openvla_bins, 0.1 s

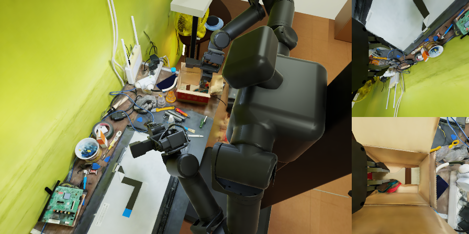R 145 -176 1194, -19 55 82, 12 -81 57, 22. L -114 58 883, -47 -12 87, -24 -94 -26, 48. Camera 1009, 0 -52 -85

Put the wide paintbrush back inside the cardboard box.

129 129 129 128 128 128 101 128 128 128 128 128 128 115
